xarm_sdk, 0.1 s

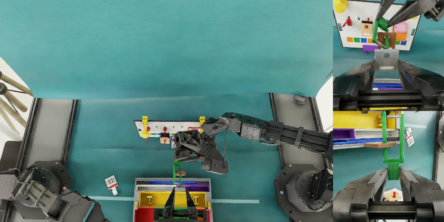R 75 -23 202, -31 58 -75, 3 80 60, 15. L -19 -26 173, 98 -3 -19, -1 -100 9, 30. Camera -147 -4 1031, 42 3 -91, 2 -100 -2
right.set_servo_cartesian([75.2, -22.9, 202.1, 141.3, -15.3, -170.0])
right.set_gripper_position(213)
left.set_servo_cartesian([-19.0, -26.1, 173.4, 153.7, -77.7, 25.1])
left.set_gripper_position(417)

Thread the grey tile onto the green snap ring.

right.set_servo_cartesian([75.1, -22.9, 202.1, 141.3, -15.3, -170.1])
right.set_gripper_position(0)
left.set_servo_cartesian([-12.4, -27.1, 176.4, 151.6, -77.5, 28.1])
left.set_gripper_position(263)
